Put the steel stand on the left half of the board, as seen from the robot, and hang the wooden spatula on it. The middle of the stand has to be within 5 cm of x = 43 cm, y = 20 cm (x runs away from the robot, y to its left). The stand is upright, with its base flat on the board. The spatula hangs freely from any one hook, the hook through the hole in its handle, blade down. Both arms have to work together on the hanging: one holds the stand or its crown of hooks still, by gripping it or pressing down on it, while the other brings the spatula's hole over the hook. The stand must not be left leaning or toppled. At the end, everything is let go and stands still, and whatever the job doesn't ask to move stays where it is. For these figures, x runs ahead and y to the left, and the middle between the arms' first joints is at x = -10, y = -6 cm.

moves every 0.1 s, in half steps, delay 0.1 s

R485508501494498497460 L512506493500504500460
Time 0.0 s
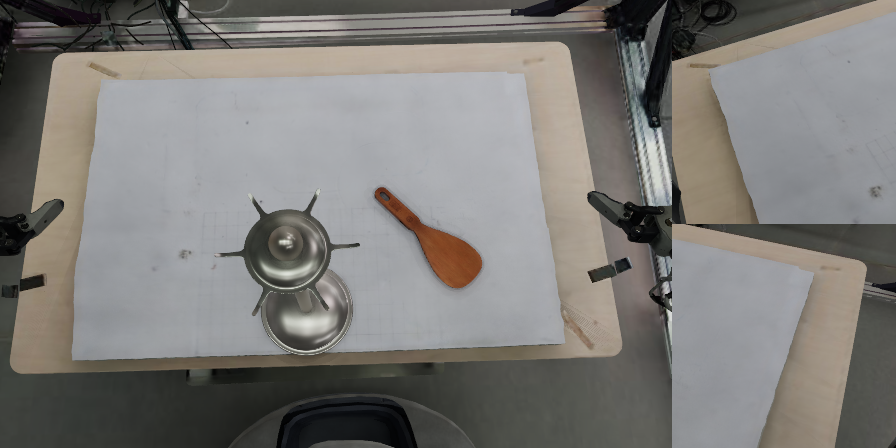C573 R595669322470527591595501531127e611687195 L402661316536526590593497464126e413676194

R471514505487496493460 L524510485502506499460
R441522509479490486460 L544520472504512498460
R422532511472486479465 L556526465504516498475e511500453
R404536511466482475477 L565532460503516496487e510496447
R396540513463482474489 L571538455502518499500
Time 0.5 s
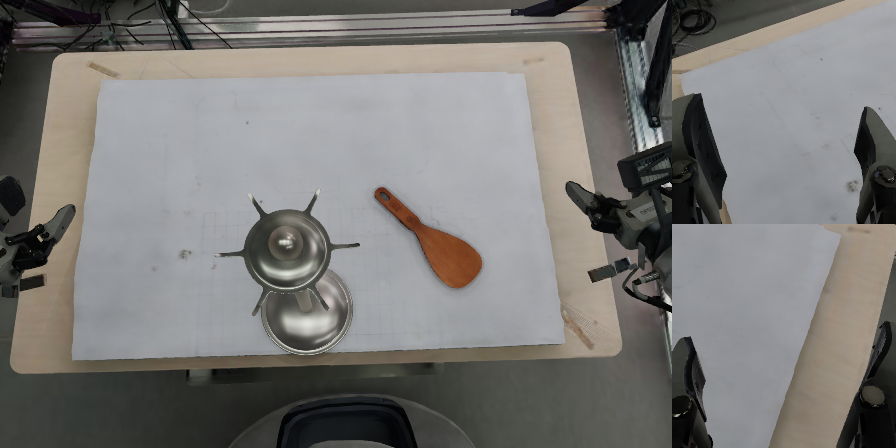C573 R580678323469552579592496539063e615683208 L413666310545522586589497454070e416676187

R396540518463482474500 L571538455502518499500
R393542517462482475500 L569534456503518496500e514494454
R394540519462482475500e475454639 L572532456503520496500e506488451
R391540518462480475500e486420642 L573538454502520499500
R401540519462482473500 L571536455504518498500
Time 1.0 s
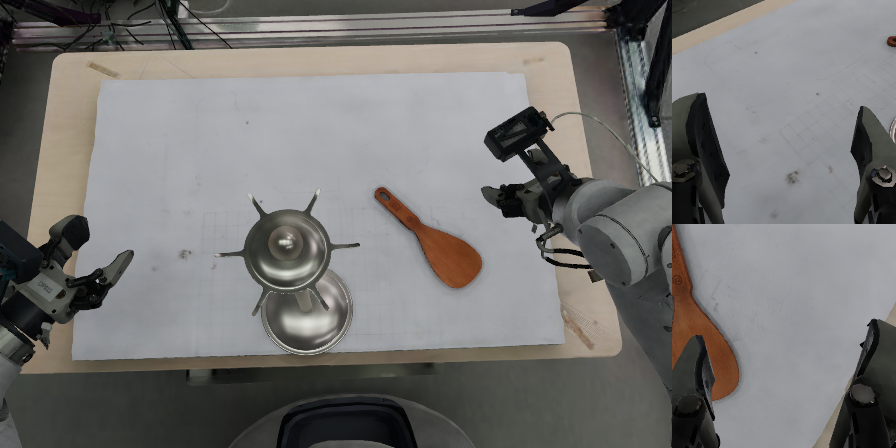C573 R553691326473583549583495555061e612671240 L431674298560519578580498439070e419675176

R408542520463484470500 L571534455503518496500e499480457
R407542521462484468500e431374628 L571532455503520496500e475464454
R411542521462484468500e394380614 L575538453501520497500
R422538524468486470500 L575538453501520497500
R431536524470488473500 L575534453501520497500e479472475
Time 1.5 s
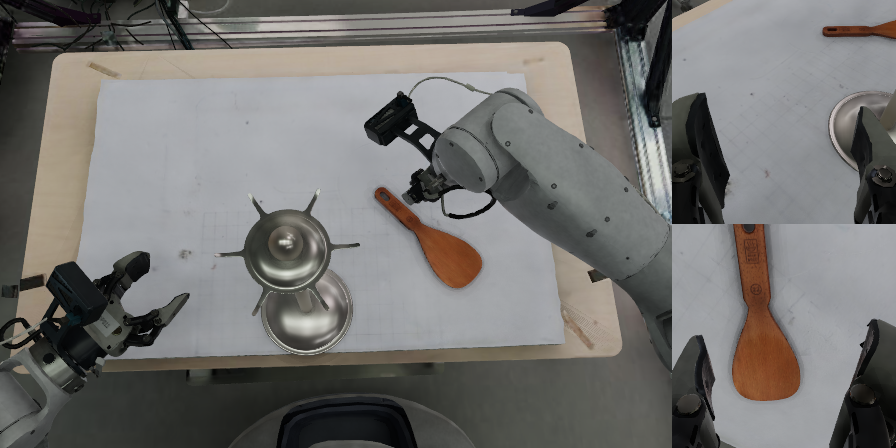C573 R528703329490599512573499569061e595647268 L449682288572514568569499427070e420671168

R450526518478492480500 L572536452501520497500e482474480
R471516518487496484500 L572536452501520497500
R490508510493498492500 L567532457503518496500
R499502507 L565528460503516496500e488488495
R505498504e500476504 L549524469501514497500e472480499
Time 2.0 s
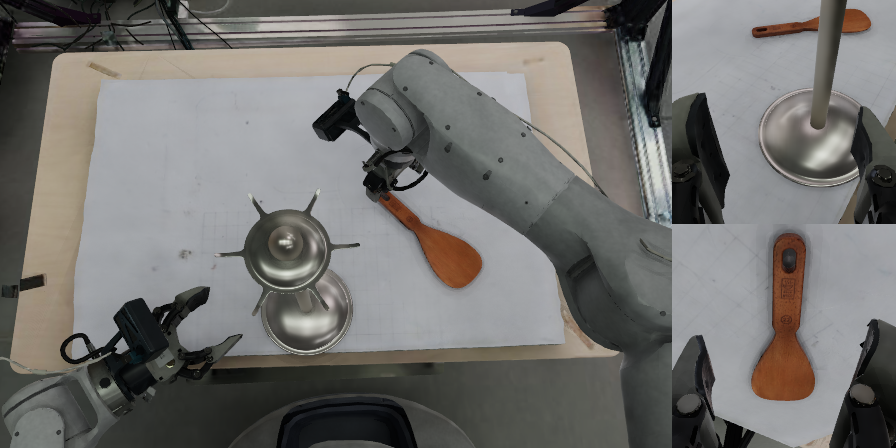C573 R519707331500600499569501572061e573637275 L467690277582511556556501417070e418668164

Re500470504 L536520474499512498500
R507496505 L517512486
L506504494e488492499
Le488492499
hold
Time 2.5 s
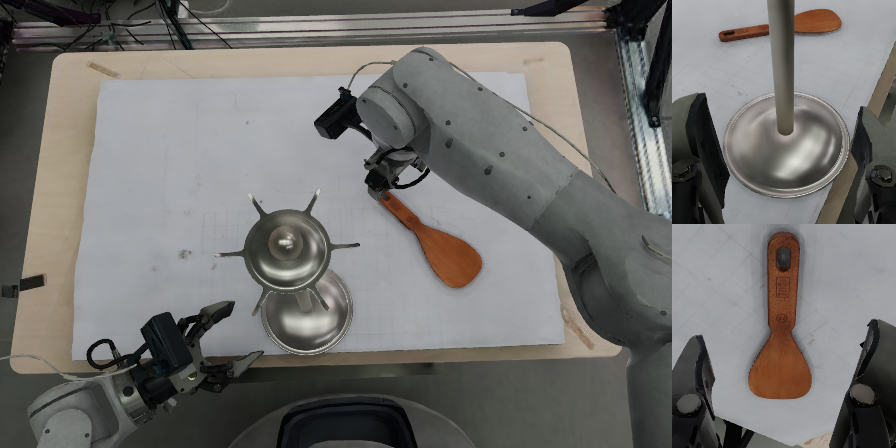C573 R519707331500600499569500572061e573634275 L471693274585511551552500414070e415665164

hold
hold
hold
hold
hold
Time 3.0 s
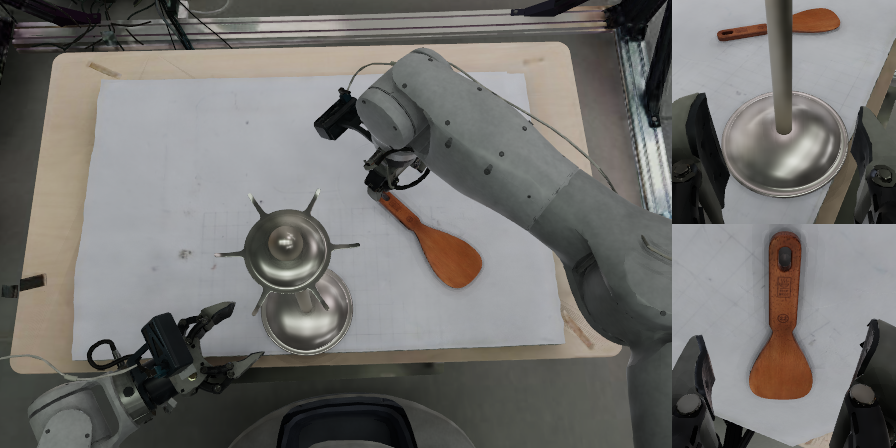C573 R520707331500600500569500572061e574634275 L471693273585511551552500414070e414665165

R504512495500502500486
R510524490500502500486
R524548480500502500491 L516500512503498496500e473490517
R530562472499504498500e538510498 L531500524505500493500e467496532
R529566470e530508497 L552502529506504490500
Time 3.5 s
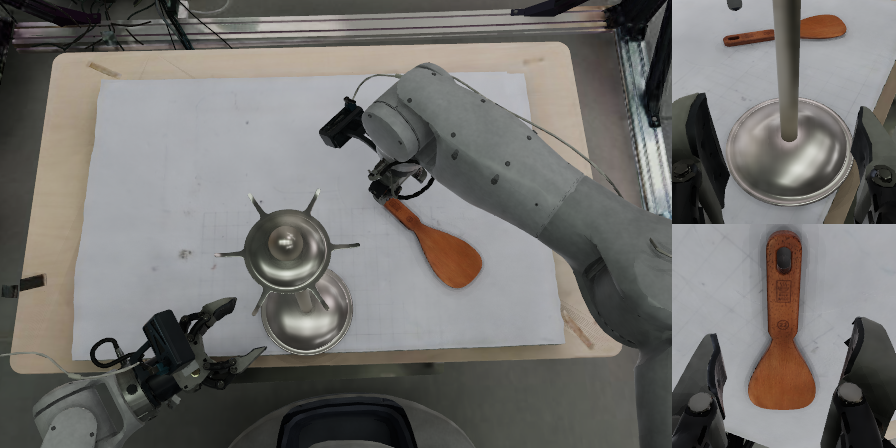C573 R522715327499600500571501571048e578636275 L474693276585507552552500415070e412665168

R531560477499502498500 L561500542508502489500
R519548485 L559498541506500490474e502530549
R510542490 L551496536503500494474e493518547
R503532496 L545500524502502499484
R504528498e491498500 L539498522
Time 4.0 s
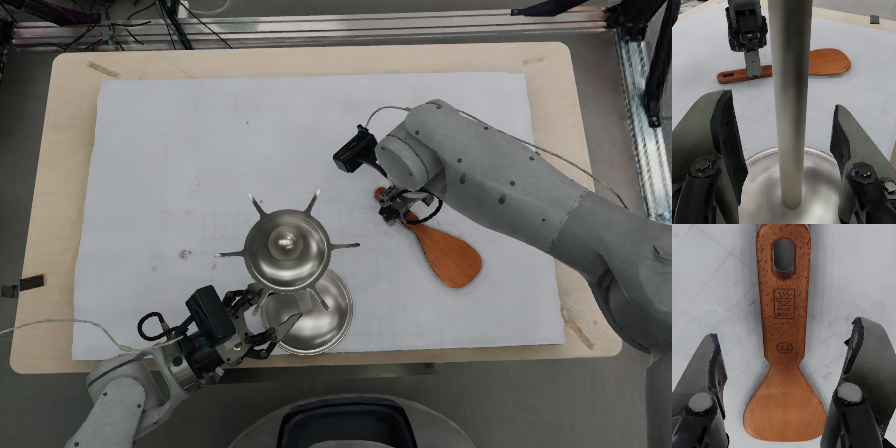C573 R526725325499600500571500570048e581639274 L487692285585500552552500415045e412671177

R504516498499500498460e492494502 L523498513500500500460
R508504502501500497460 L507498505500500500460e494500510
R504500503500500500466 L501498502500500500469e490496507
R501500502500500500478 L500500500500502500481
R501500502500500500478 L500500500500500500481
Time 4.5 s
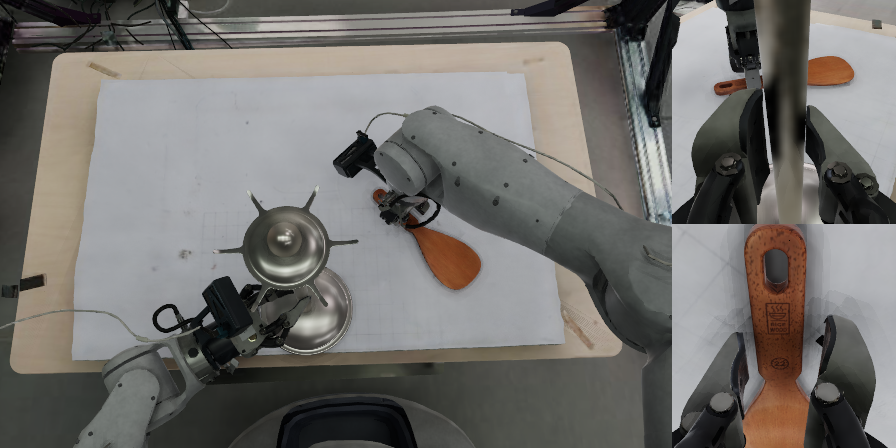C573 R526728324500600499571501570023e581639274 L490692286585500552552500415019e413672180

R503500501500502500478 L500500500500500500481
hold
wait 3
R500482500 L500486500
R500464500 L500472500
R487430505508498507490 L491456512502498499490
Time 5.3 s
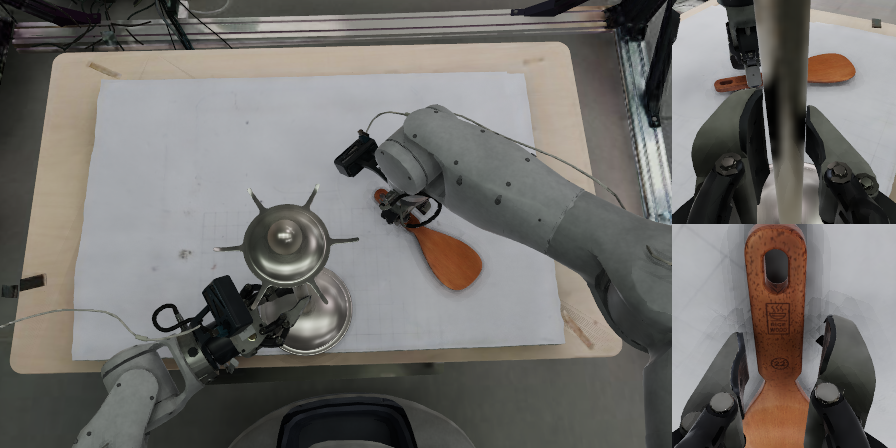C573 R526724324500600499572501570023e583637274 L490692286585502552552499415019e412672181

R476408506512496514490 L480440527504496498490
R456392510521492523490 L459456554506492499490e476492531
R440388514529490532490 L442476574506488499490e478496544
R434386508531488536490 L430492585502484499490
R436386507530490534490 L430490585502484499490
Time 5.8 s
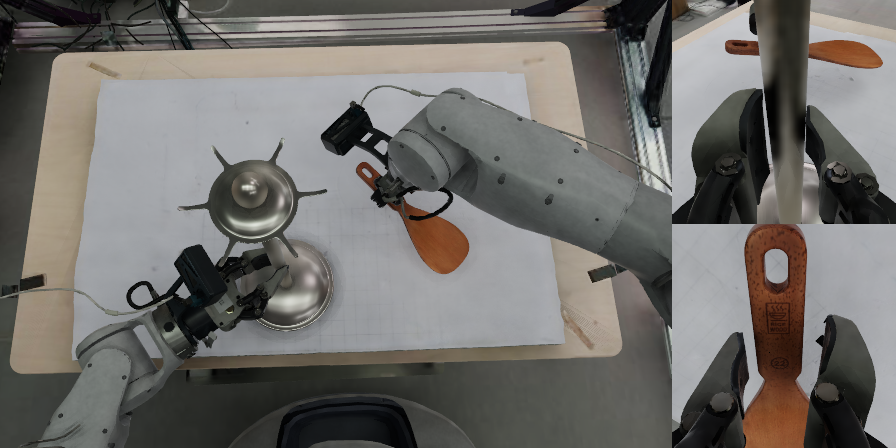C573 R514699327477596518567502574023e593629273 L479686300580501559559499420019e409671187

R434386508531490536490 L429488586504484500490
R435386510532490537490 L429488588504486500490
R439390508531490540490 L429488588504486498490
R438392507531490540490 L429486588504484498490
R441396505529492541490 L432486585504484498490
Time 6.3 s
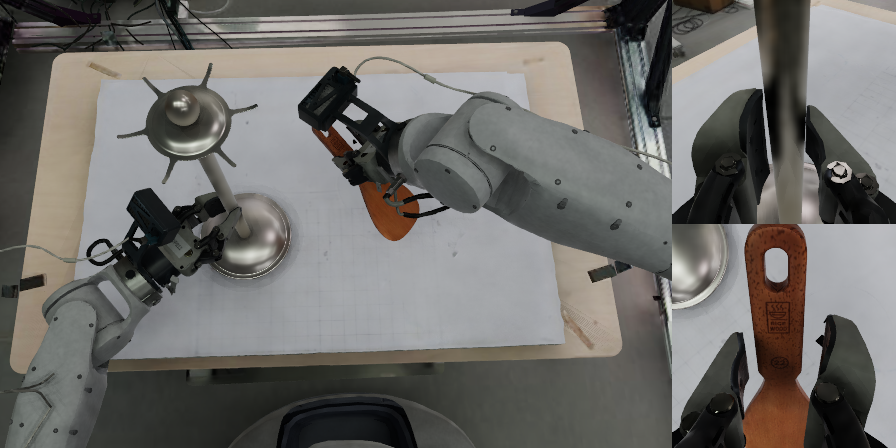C573 R499672330448576538561502580023e602627270 L463687319573502568568500427019e409673197

R442400502529490541490e514538492 L434484584504486498490e493492558
R446406504529490541490e508546493 L446494568504488498490e494492551
R445408503526492543490 L458504552504490500490
R447410504525492541490 L479516529
R446410504526490543490 L494514515
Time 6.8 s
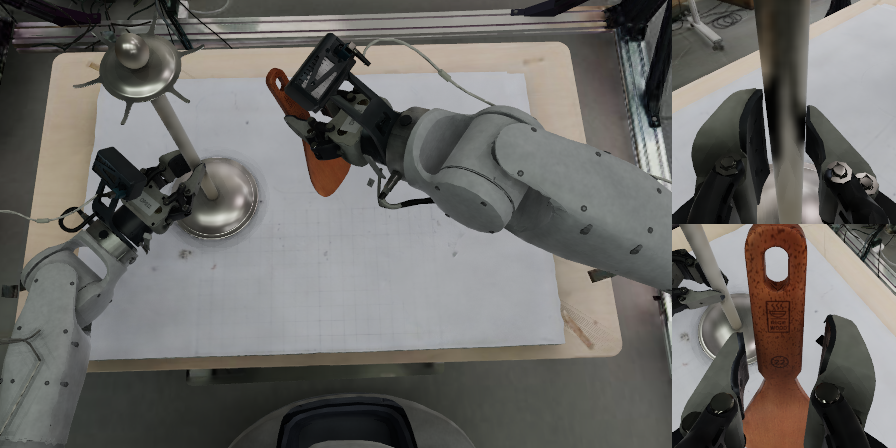C573 R483643332420534550553501585023e604635268 L449690335565501576576500435019e409672209

R449418503524492539490 L500514504
R455428506521494534490 L500512504
R465448503514494526490e471534505 L500504504e493492508
R477466503510496518490e476532502 Le488490504
R490484503503498510490
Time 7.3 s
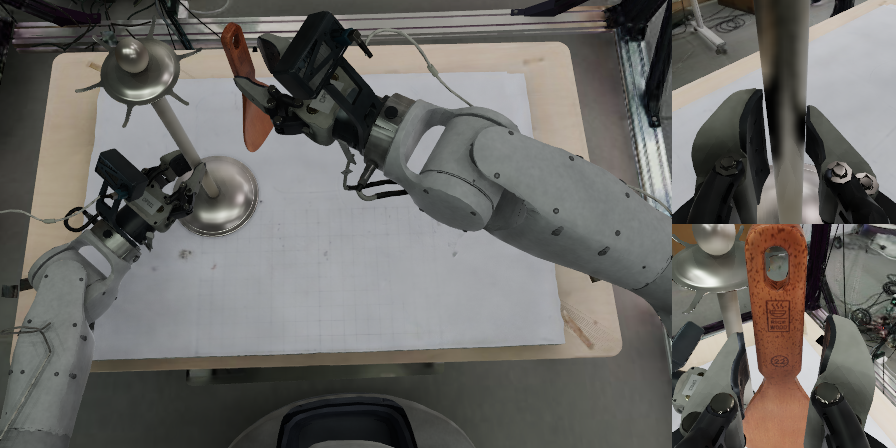C573 R473626333412502548548500588023e600641269 L449692336565499576576500435019e409673211

R496496502
hold
hold
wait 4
R495506491500502500490
R493514483500506500490
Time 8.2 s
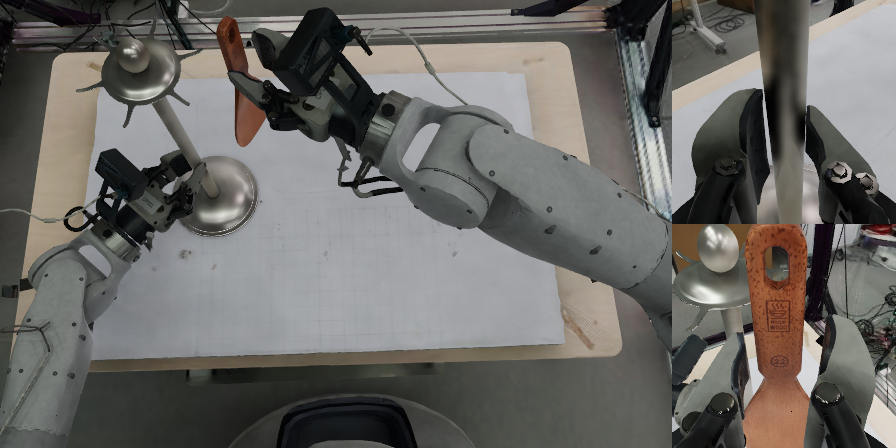C573 R473626333412500548548501588023e598643269 L449692336565499576576501435019e409672211

R486526466500506500490
R481536456500508500490
R476544447500510500490
R474546439499510498490
R469544451499508498490
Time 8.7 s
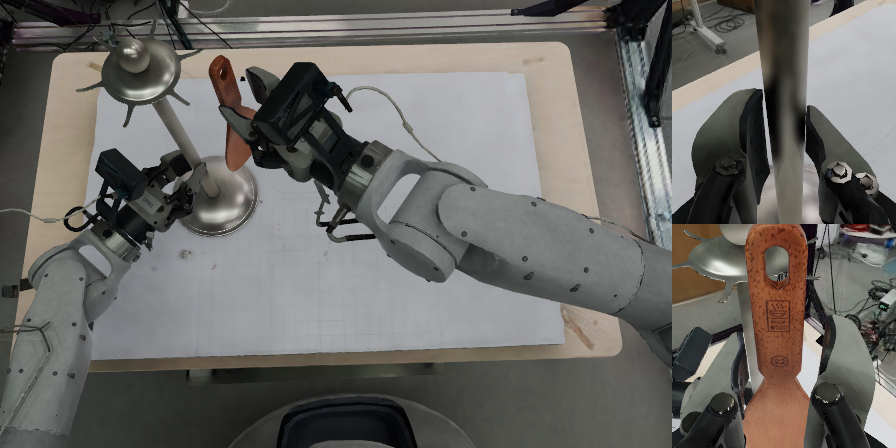C573 R469634324418500557557500582023e596647269 L449692336565499576576501435019e409672211

R468540465500506500490e470530498
R471528488e472524499
R474518503
R490508510
R497504504
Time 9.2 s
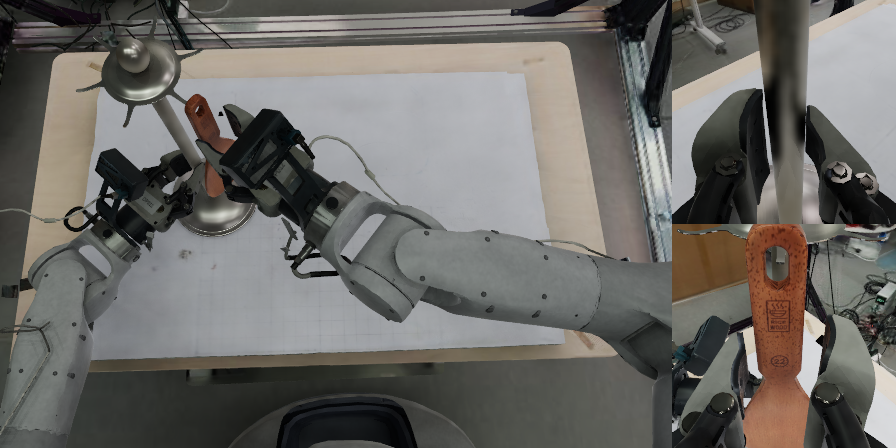C573 R463639320419500559559501581023e591652269 L449692336565499576576501435019e409672211

hold
hold
R495504503
R489506508
R483504511
R484504513
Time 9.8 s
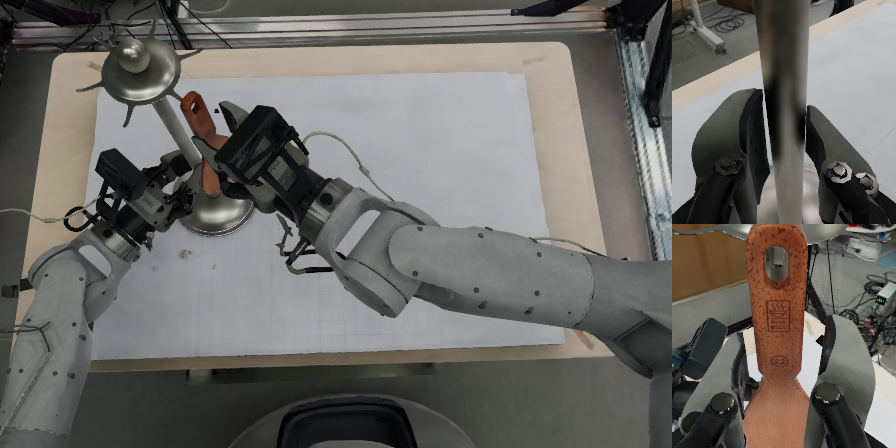C573 R461640322420500559559501580023e589652269 L449692336565499576576501435019e409672211

R490502507
R492502507
R490504507
R490504507
R494508506
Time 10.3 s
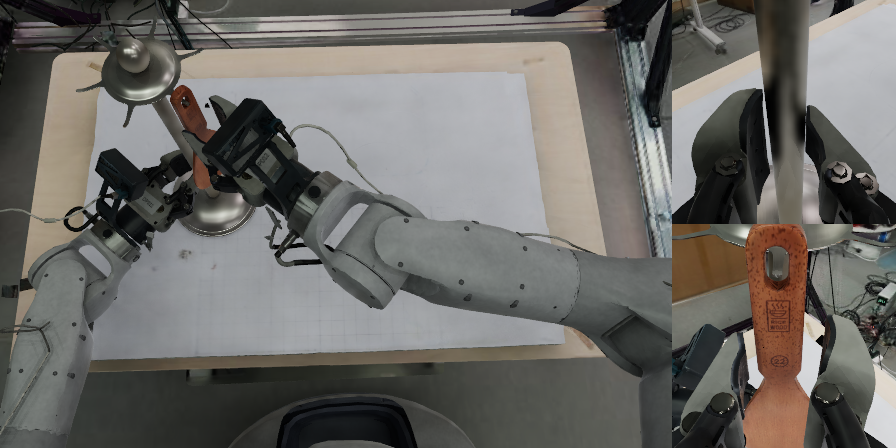C573 R458641324419500559559501581023e586652270 L449692336565499576576501435019e409672211

R496512502
R498512501
R499508498
hold
hold
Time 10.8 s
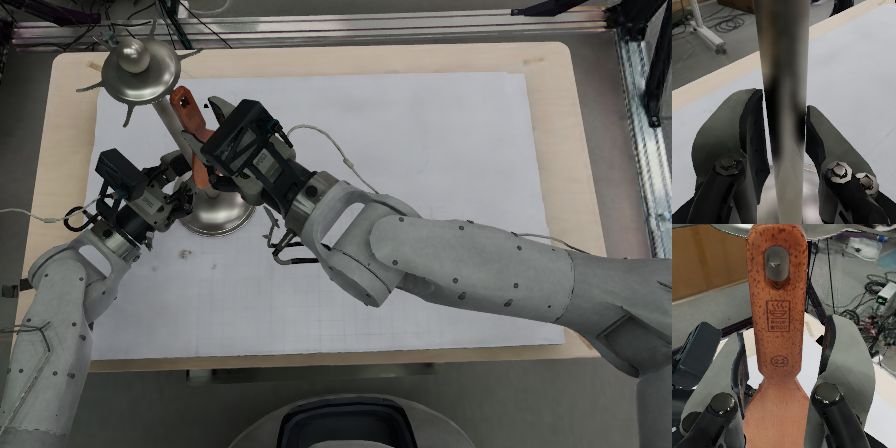C573 R458643325420500559559500580023e585652270 L449692336565499576576501435019e409672211

hold
hold
R500500500499500498538
R500500500500500500538
R500498500500500500531
R500500500500500500512
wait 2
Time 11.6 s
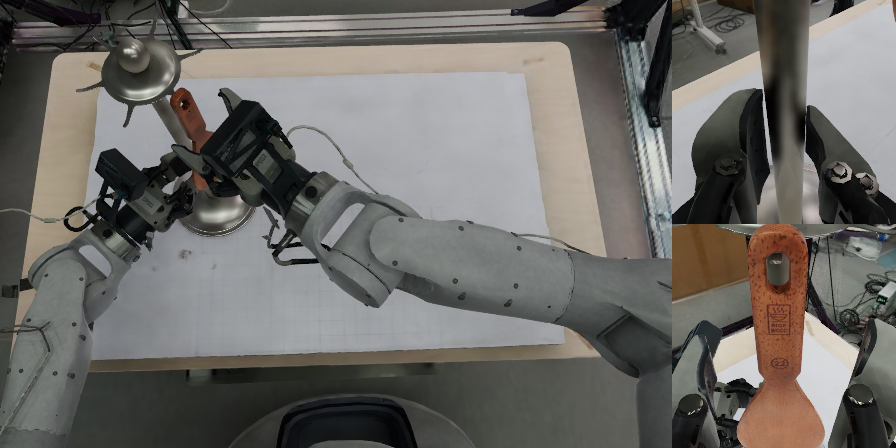C573 R458643324420500559559500580059e586652270 L449692336565499576576501435019e409672211

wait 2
R508500493 L500502500500500500540
R518500488 L500502500500500500540
R532496478 L500496500500500500533
R539492472 L500492500502500499514
R542474468 L493492490
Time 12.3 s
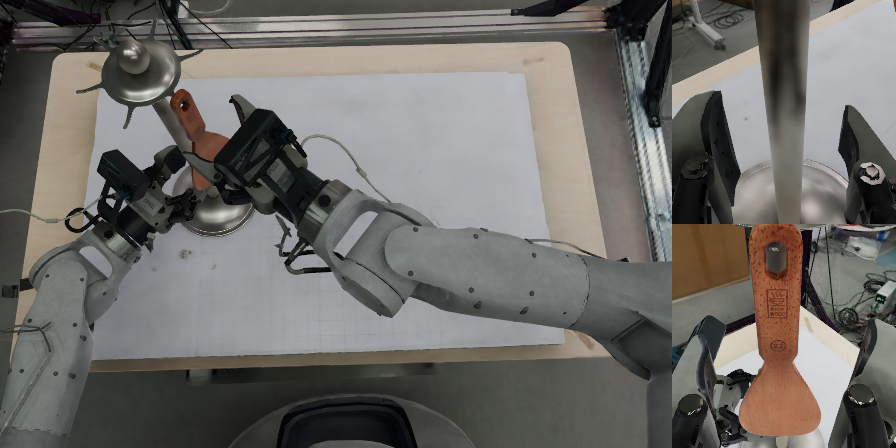C573 R463641320420500559559500580059e591652268 L449693336565500576576500435058e408671210

R544462467 L482498480
R541454471 L469500464e470480471
R536456474 L461498453e464472463
R528466480 L458502448
R520474487 L458502448
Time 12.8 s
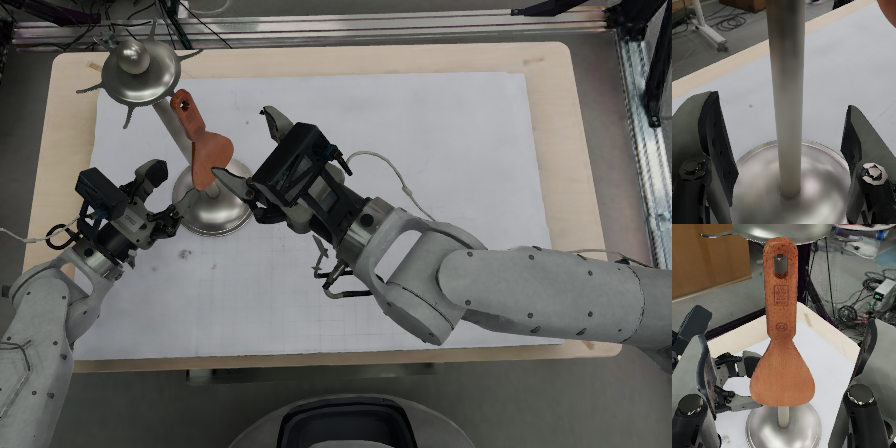C573 R472633313419500559559501581059e600650267 L441693327565499576576500435059e403668204

R511488494 L467500461
R504494500e501508497 L478500471
L490498485
L497498495
L501496497
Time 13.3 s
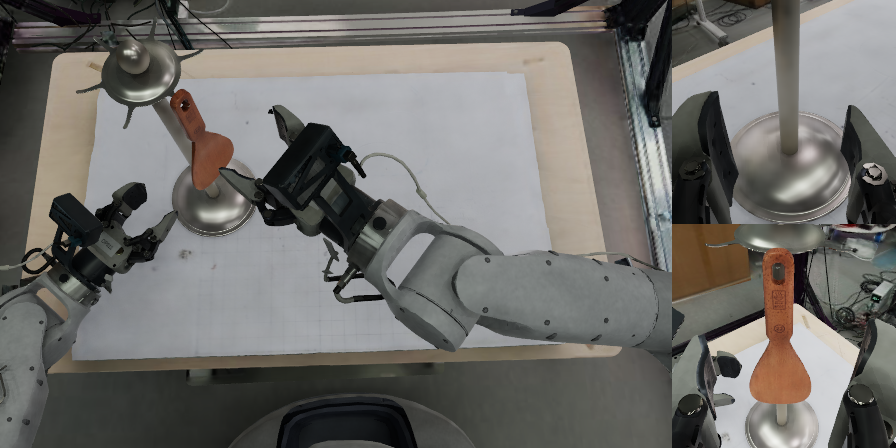C573 R474631313420500560560500580059e601650266 L436693321565500576576501435059e400665199

L501496497
hold
hold
hold
hold
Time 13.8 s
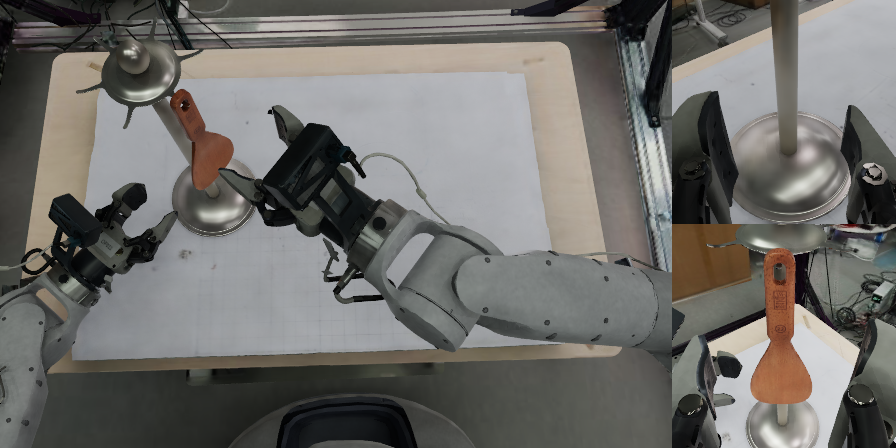C573 R474631313420500559559500580059e601650266 L436693321565500576576500435059e400664198

hold
hold
hold
hold
hold
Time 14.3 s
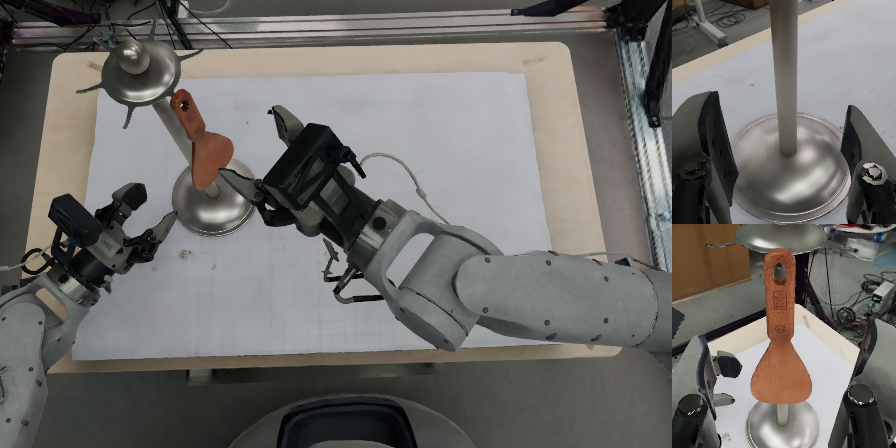C573 R474631313420500559559500580059e601650266 L436693320565499576576500435059e400664198

hold
hold
hold
hold
hold
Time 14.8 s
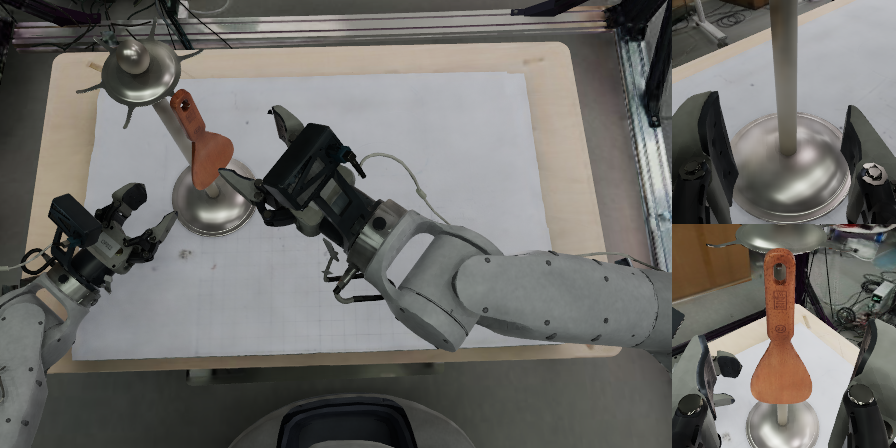C573 R474631313420500559559500580059e601650266 L436693320565499576576500435059e400664198

done
